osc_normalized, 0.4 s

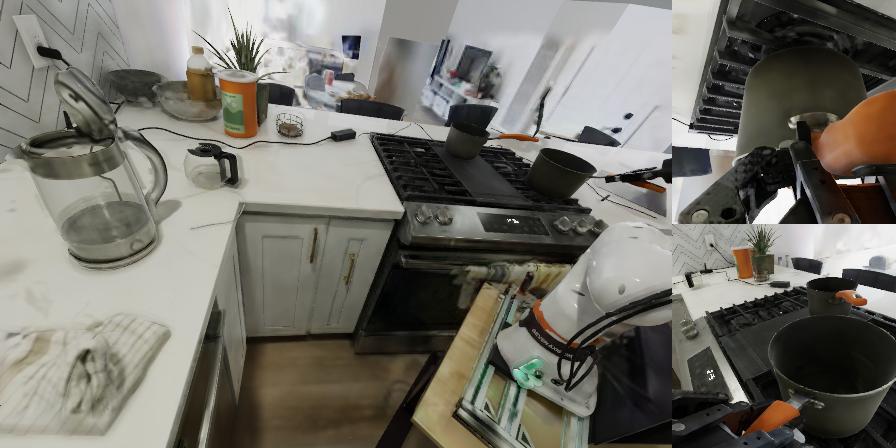R 606 15 165, 24 72 -65, -95 30 -2, 29. Camera -642 217 467, 64 45 -62, 66 -74 15

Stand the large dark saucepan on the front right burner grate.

[-0.006, -0.024, 0.119, -0.051, 0.013, 0.003, -0.99]
